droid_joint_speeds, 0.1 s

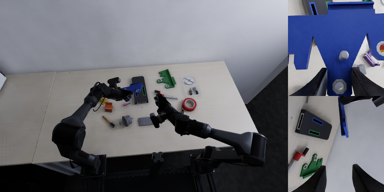R joints 63 70 -50 -60 38 -25, 254 -54 283, 79 36 -50, 36 38 85, 33. L joints -15 91 -63 -36 45 9, 343 117 197, 34 -50 -80, -15 -86 48, 32. Camera -173 20 1005, 54 0 -84, -2 -100 -1

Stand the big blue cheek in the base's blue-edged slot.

[-0.07, 0.48, -0.21, -0.30, -0.19, -0.01, 0.68, -0.10, -0.37, 0.30, -0.23, 0.13, 0.00, 1.00]
